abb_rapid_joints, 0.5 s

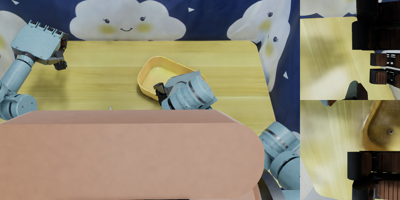R joints 140 -106 -131 -74 -22 96 24, 371 -138 66, -62 -20 -76, -69 60 40, 141, tips -77 -43 123, -123 -200 96, -99 -215 88, -14 -82 62, 5 -92 52. L joints -31 106 -117 120 -13 -88 31, 508 274 167, 2 15 -99, 100 9 4, 21, tips -72 82 101, -70 109 105, -48 122 106, -12 82 60, 8 91 52. Camera 8 -14 846, 44 -2 -90, -1 -100 1
T_ROB_R: MoveAbsJ [140.3,-106.1,-130.9,-74.2,-22.0,96.5,23.8], vmax, fine, tool0;
T_ROB_R: g_MoveTo 141.2;
T_ROB_R: Set_thumb [-77.1,-43.1,123.4];
T_ROB_R: Set_index [-122.6,-199.8,96.0];
T_ROB_R: Set_middle [-99.3,-215.3,88.3];
T_ROB_R: Set_ring [-14.1,-81.5,61.8];
T_ROB_R: Set_little [5.3,-91.7,51.6];
T_ROB_L: MoveAbsJ [-31.3,105.8,-117.0,120.5,-13.2,-87.6,30.6], vmax, fine, tool0;
T_ROB_L: g_MoveTo 20.7;
T_ROB_L: Set_thumb [-72.0,82.0,100.6];
T_ROB_L: Set_index [-69.9,109.3,105.4];
T_ROB_L: Set_middle [-48.1,122.2,106.0];
T_ROB_L: Set_ring [-12.1,81.8,59.6];
T_ROB_L: Set_little [8.3,91.3,51.9];

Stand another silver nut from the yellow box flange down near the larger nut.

T_ROB_R: MoveAbsJ [141.0,-107.0,-130.9,-72.6,-22.3,96.3,24.2], vmax, fine, tool0;
T_ROB_R: g_MoveTo 144.8;
T_ROB_R: Set_thumb [-77.0,-43.6,123.3];
T_ROB_R: Set_middle [-99.1,-215.0,88.7];
T_ROB_R: Set_ring [-14.1,-81.8,62.5];
T_ROB_R: Set_little [5.4,-91.8,51.9];
T_ROB_L: g_MoveTo 21.5;
T_ROB_L: Set_thumb [-72.3,82.3,100.3];
T_ROB_L: Set_index [-69.8,108.9,105.1];
T_ROB_L: Set_ring [-12.1,82.1,60.2];
T_ROB_L: Set_little [8.3,91.3,52.1];
